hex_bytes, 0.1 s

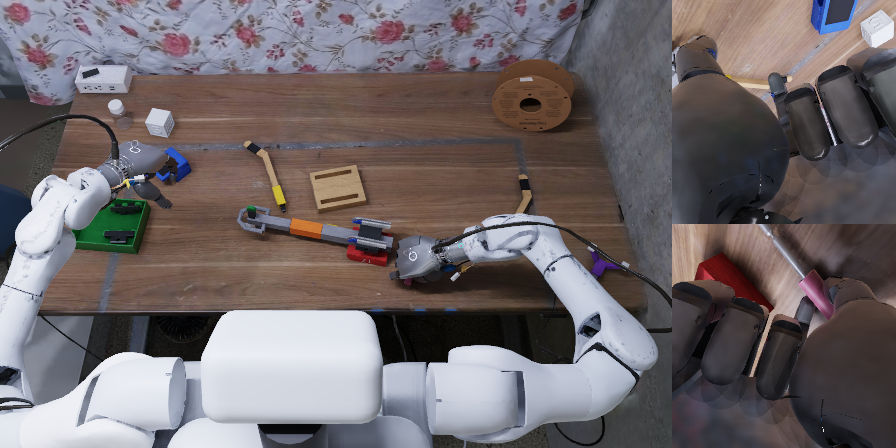R 172 1242 564, 4 97 26, 96 4 -28, 12, tips -49 -153 231, -48 -174 232, -23 -145 131, -4 -146 130, 13 -153 123. L -361 1027 666, 1 100 1, -1 -1 100, 55, tips -66 141 220, -66 206 219, -29 158 121, -10 158 117, 5 162 110. Camera 1252, 0 87 50, 100 0 0

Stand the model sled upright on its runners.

80280477F7F67F8801FFF8008008008008008008008008008008008008008008007677F683F8187E7815638800800800800800800800800800800800800800800800
